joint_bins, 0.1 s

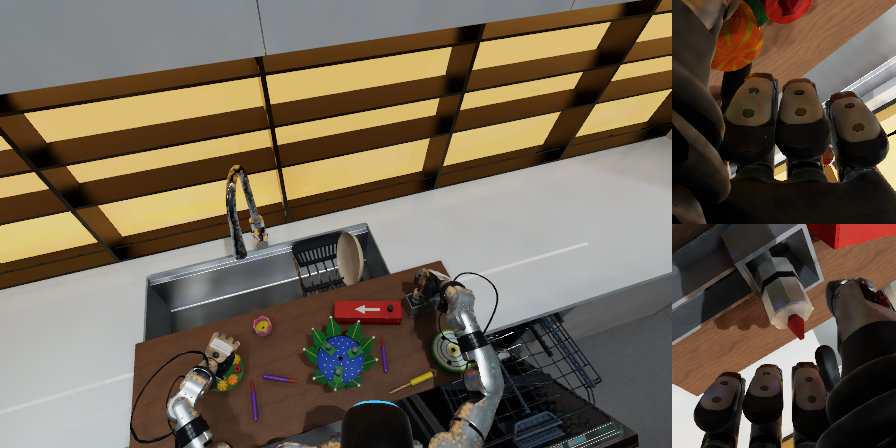R joints -71 -51 41 29 -2 26 47, 430 -165 132, -4 59 -81, -99 7 11, 37, tips 11 -82 146, 9 -130 144, 12 -90 92, 28 -90 92, 44 -95 87. L joints 2 66 36 23 53 -62 -23, 266 374 60, 12 24 -96, 92 -39 2, 26, tips -7 94 135, -9 132 134, 0 97 84, 14 99 85, 28 102 82. Camera -56 61 1038, 63 1 -78, 1 -100 -1

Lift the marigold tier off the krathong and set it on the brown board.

128 128 128 128 128 128 128 116 128 128 128 128 128 128 128 128 128 128 128 128 128 128 128 128 128 128 127 128 129 127 35 128 128 128 128 128 128 128 128 128 128 128 128 128 128 128
